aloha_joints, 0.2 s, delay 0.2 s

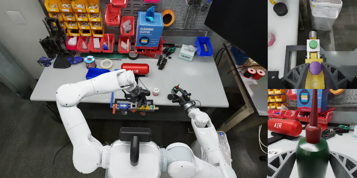R joints 70 33 -80 -108 54 4 17, 526 -277 102, 89 44 -12, 44 -90 -1, 44. L joints -29 -61 27 -96 -78 38 -42, 397 -63 92, 0 -47 -88, -100 0 0, 20. Camera -143 2 1061, 56 2 -83, 5 -100 1
[-0.503, -1.061, 0.474, -1.677, -1.357, 0.656, -0.730, 0.26, 1.214, 0.578, -1.396, -1.885, 0.938, 0.064, 0.304, 0.57]

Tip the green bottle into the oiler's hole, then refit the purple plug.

[-0.502, -1.062, 0.474, -1.677, -1.357, 0.656, -0.730, 0.00, 1.338, 0.537, -1.454, -1.702, 0.958, 0.084, 0.375, 0.00]
